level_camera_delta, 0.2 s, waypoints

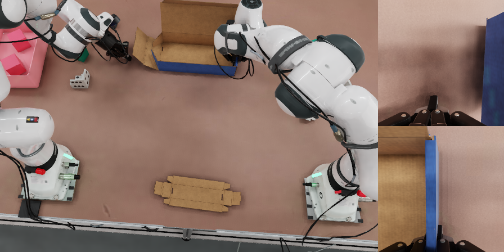R 220 1137 787, 0 100 0, 100 0 -4, 10. L -248 1148 819, 56 83 -4, 83 -56 -6, 0. Camera 1166, 1 92 39, 100 -2 0

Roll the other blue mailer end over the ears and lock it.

R497504496500500500490 L517499499501500507500
